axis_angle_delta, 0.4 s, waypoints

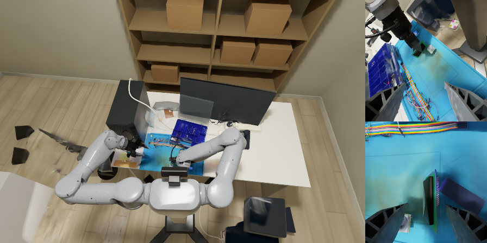R 293 9 33, 27 19 -94, -7 -97 -22, 49. L 308 215 182, 2 -68 -73, -59 58 -56, 54. Camera -170 -42 1329, 52 1 -85, 1 -100 -1

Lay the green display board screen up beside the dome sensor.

right position: 0.1 0.2 -0.9; rotation: -0.46 0.64 0.61 0.3; gripper: 1.0
left position: 0.0 0.0 0.0; rotation: -0.68 0.49 0.54 0.1; gripper: 5.5
